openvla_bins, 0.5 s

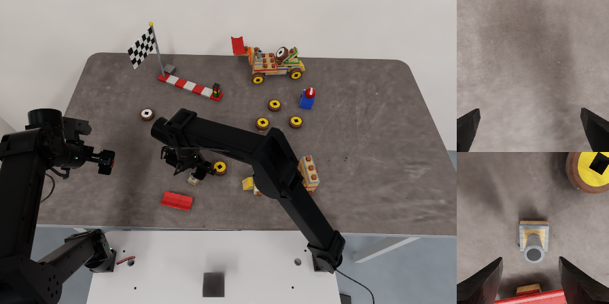R -118 66 864, -3 52 85, 88 41 -22, 48. L -365 23 759, 6 12 99, 98 17 -8, 88. Camera 836, 1 -52 -86

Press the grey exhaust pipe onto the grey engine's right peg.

127 127 128 128 128 128 142 128 128 128 128 128 128 255
